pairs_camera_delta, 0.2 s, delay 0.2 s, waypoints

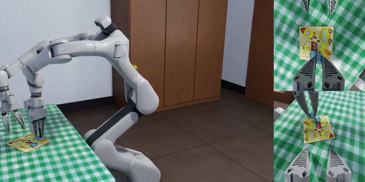R -732 233 1901, 29 96 -1, -71 21 -68, 88. L -563 258 1792, -3 96 27, 56 -20 81, 28. Base. Camera 839, 0 -95 -30

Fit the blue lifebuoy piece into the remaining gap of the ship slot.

R: position x=+0 y=+0 z=+0 rotation rx=+0.2 ry=-0.3 rz=+0.4 grip=+2 | L: position x=-32 y=+2 z=+7 rotation rx=+0.2 ry=+0.1 rz=-0.4 grip=-4 | base forward=+0 left=+0 turn_left=+0.0
